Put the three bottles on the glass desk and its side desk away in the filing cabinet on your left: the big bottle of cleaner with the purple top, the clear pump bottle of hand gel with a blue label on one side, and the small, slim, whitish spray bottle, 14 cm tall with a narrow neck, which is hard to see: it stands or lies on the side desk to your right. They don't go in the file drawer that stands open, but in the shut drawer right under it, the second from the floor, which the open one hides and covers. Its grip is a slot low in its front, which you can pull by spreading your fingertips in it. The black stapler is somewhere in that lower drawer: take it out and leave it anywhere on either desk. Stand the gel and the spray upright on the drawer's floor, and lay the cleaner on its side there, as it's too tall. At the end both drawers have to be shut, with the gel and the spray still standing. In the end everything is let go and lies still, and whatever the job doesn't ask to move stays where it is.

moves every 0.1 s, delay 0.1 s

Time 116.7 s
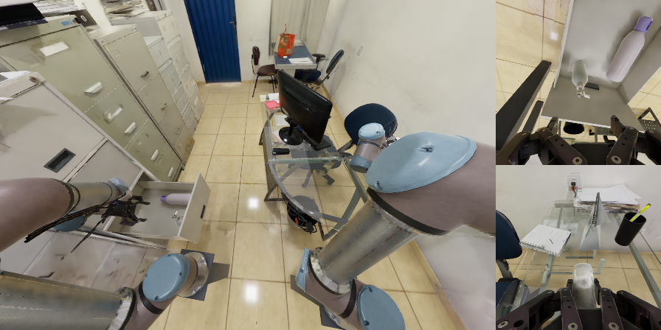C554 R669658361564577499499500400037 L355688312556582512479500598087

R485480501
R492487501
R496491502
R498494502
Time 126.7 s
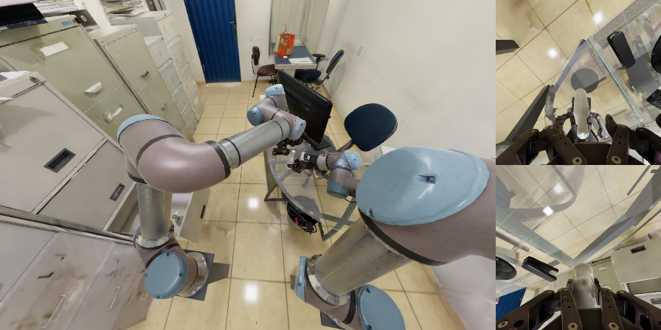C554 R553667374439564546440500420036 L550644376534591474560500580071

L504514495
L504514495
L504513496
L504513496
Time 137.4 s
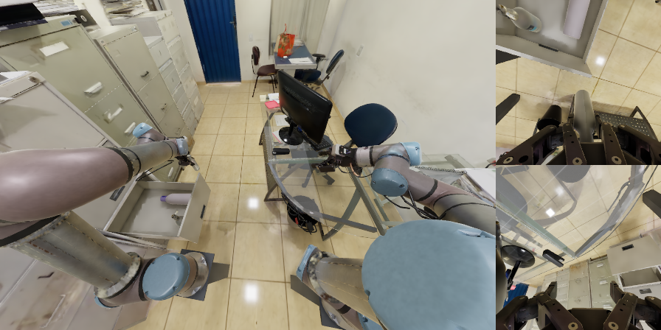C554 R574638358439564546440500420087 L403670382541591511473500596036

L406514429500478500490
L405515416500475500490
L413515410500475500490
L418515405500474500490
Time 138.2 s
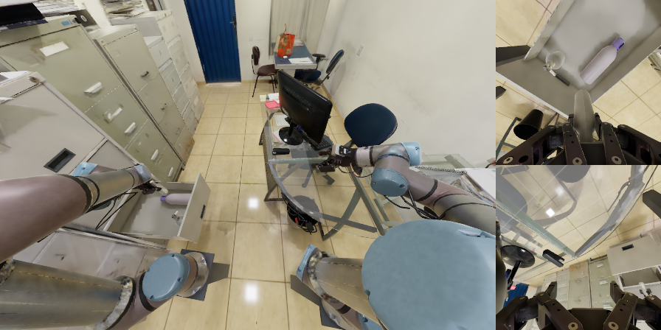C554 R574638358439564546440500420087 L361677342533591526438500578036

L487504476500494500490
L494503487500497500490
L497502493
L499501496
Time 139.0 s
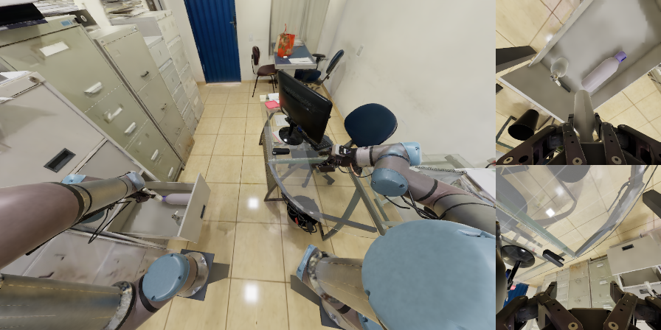C554 R574638358439564546440500420087 L356678334531591529433500574036

hold
L497504501
L490516504
L479536506
L467560508
L456584507
L450607502
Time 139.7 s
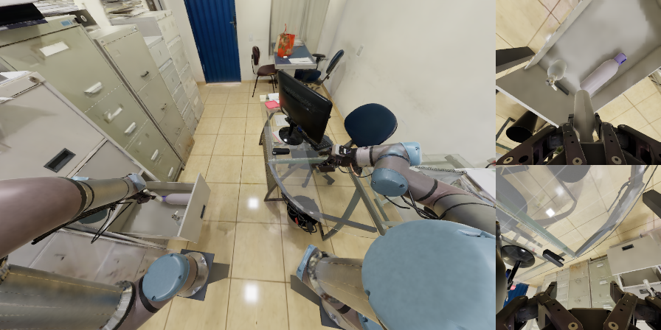C554 R574638358439564546440500420087 L352685335531591529433500574036

L448627495
L461603493
L465612485
L471617478
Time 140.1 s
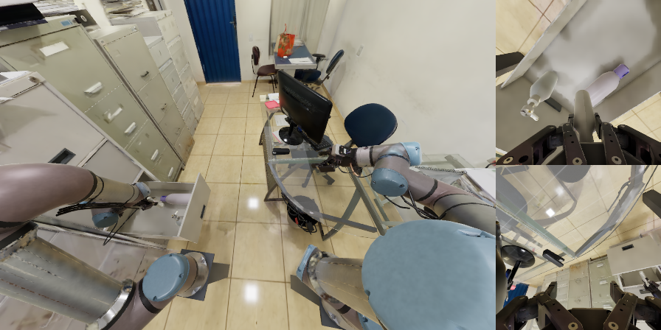C554 R574638358439564546440500420087 L341711335531591529433500574036

L475624471
L483599475
L488594472
L494581473
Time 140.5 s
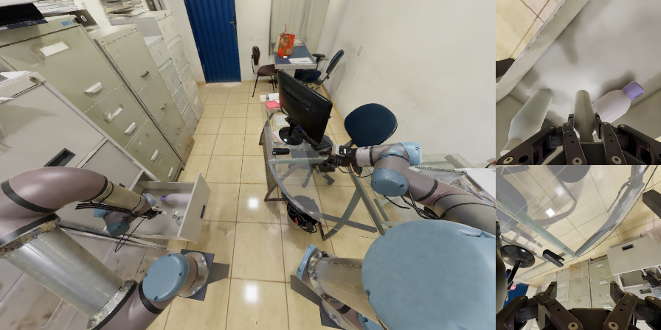C554 R574638358439564546440500420087 L334738329531591529433500574036

L496566477
L498546483
L499529489
L500516494
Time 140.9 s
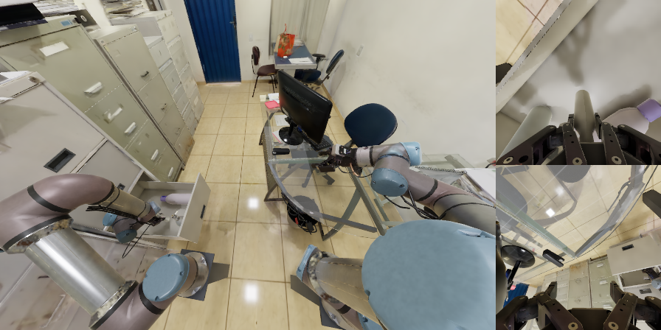C554 R574638358439564546440500420087 L333754324531591529433500574036

L500508497
L500504499
L500502499
L499501500
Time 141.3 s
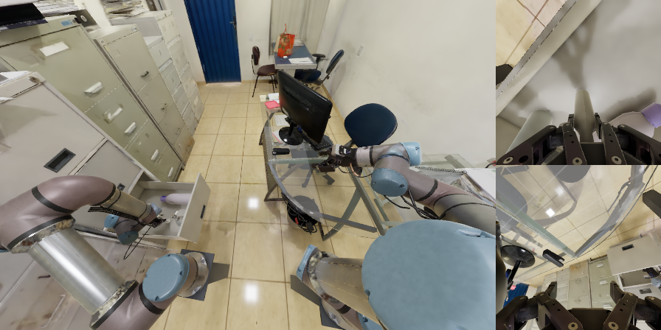C554 R574638358439564546440500420087 L333757323531591529433500574036

hold
L499501500
L500502500
L500503500
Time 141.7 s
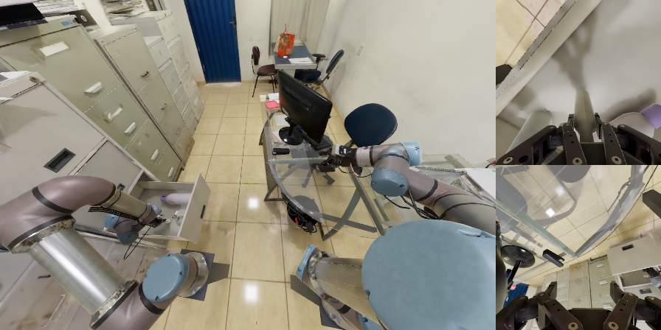C554 R574638358439564546440500420087 L333757323531591529433499574036

L501503500
L501503500
L500503500
L500503500
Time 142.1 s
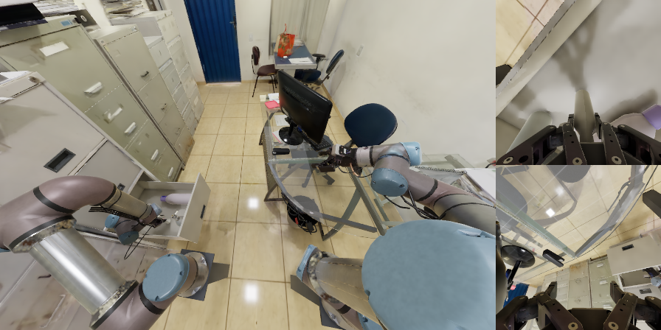C554 R574638358439564546440500420087 L333758322531591529433500574036

L500503500
L500503500
L500503500
L500503501
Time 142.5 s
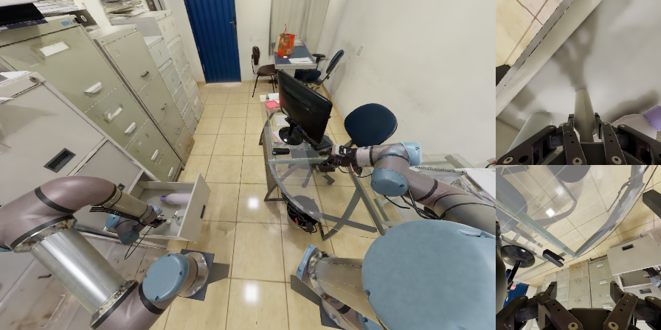C554 R574638358439564546440500420087 L333759322531591529433500574036

L500503501
L500503501
L500502500
L500502500
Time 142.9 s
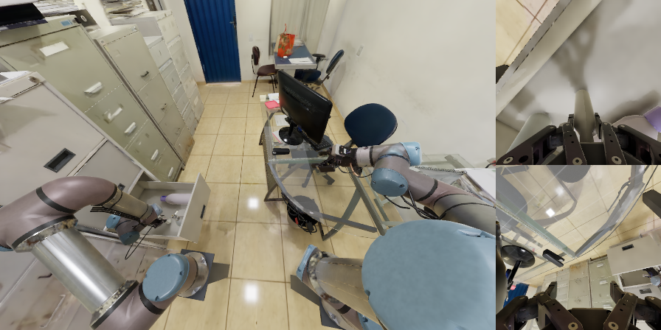C554 R574638358439564546440500420087 L333760322531591529433500574036

L500502500
L500502500
L500503500
L500503500
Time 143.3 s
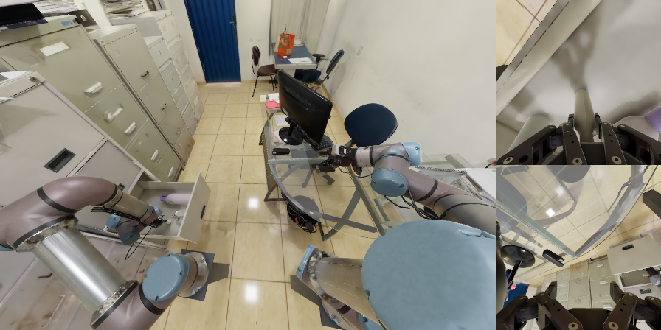C554 R574638358439564546440500420087 L333760322531591529433500574036

L500503501
L500503501
L500503501
L500503501
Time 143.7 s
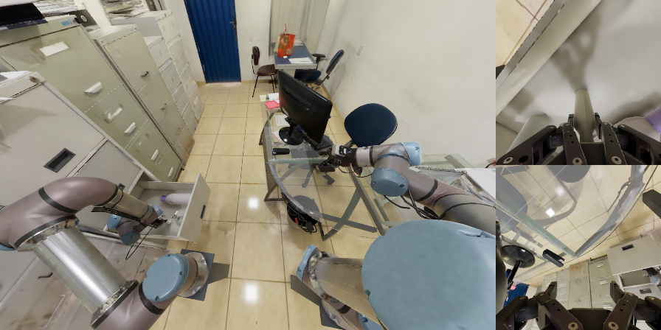C554 R574638358439564546440500420087 L333761322531591529433500574036

L501502500
L501502500
L501502500
L500503500
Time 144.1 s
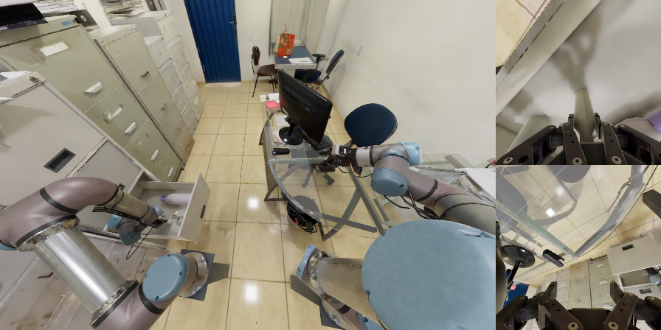C554 R574638358439564546440500420087 L333762322531591529433500574036

L500503501
L500503501
L500503501
L500500500
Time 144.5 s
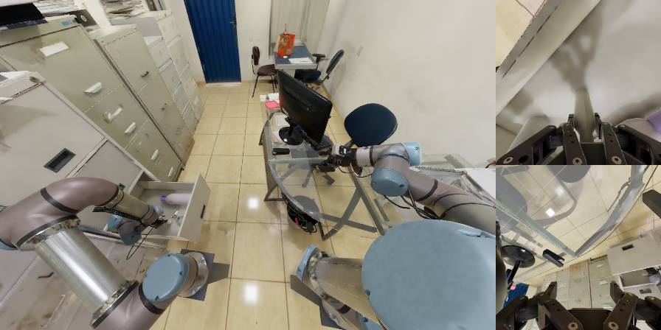C554 R574638358439564546440500420087 L333762323531591529433500574036

hold
L501499499
L501498499
L501497499
L501496500
L501495500
L501495501
L501496501
L501497501
L501498501
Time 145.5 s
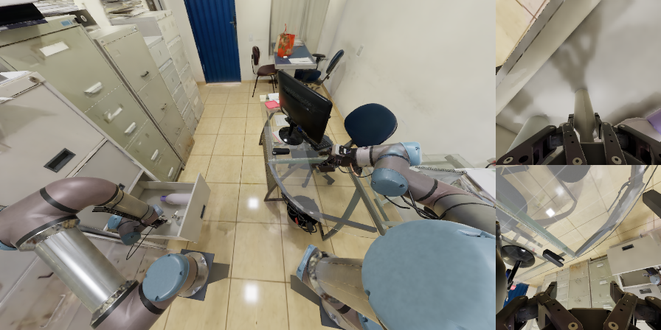C554 R574638358439564546440500420087 L333762322531591529433500574036

L501498501
hold
hold
hold
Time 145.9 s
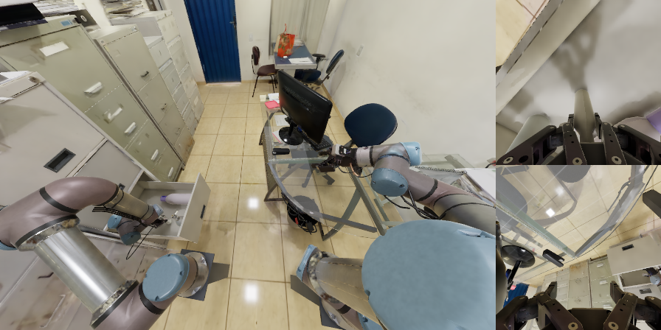C554 R574638358439564546440500420087 L333761323531591529433500574036

L500500500500500500534
L500500500500500500534
L500500500500500500534
L500500500500500500534
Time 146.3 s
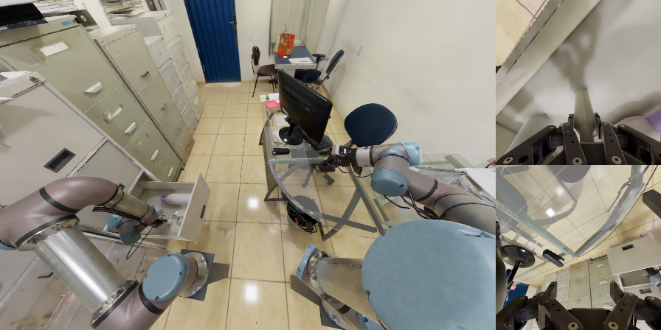C554 R574638358439564546440500420087 L333761323531591529433500574039

L500500500500500500527
L500501499500500500511
L500501499
L500501499
